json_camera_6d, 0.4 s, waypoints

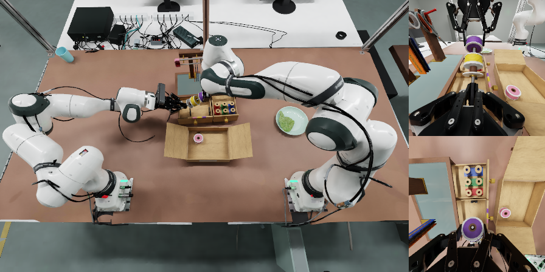R -1 -216 959, -14 37 92, 5 93 -37, 57. L -115 -176 1037, 91 9 41, 7 93 -36, 18. Camera 1027, -1 -37 -93
{"right": {"position": [-0.001, -0.216, 0.959], "rotation": [0.990, 0.005, 0.144, 0.048, 0.929, -0.367], "gripper": 0.057}, "left": {"position": [-0.115, -0.176, 1.037], "rotation": [0.415, -0.359, -0.836, 0.073, 0.929, -0.363], "gripper": 0.018}}

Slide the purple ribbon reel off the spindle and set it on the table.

{"right": {"position": [0.060, -0.228, 0.931], "rotation": [0.993, -0.029, 0.119, 0.071, 0.927, -0.368], "gripper": 0.017}, "left": {"position": [-0.115, -0.176, 1.036], "rotation": [0.414, -0.359, -0.836, 0.073, 0.929, -0.363], "gripper": 0.000}}
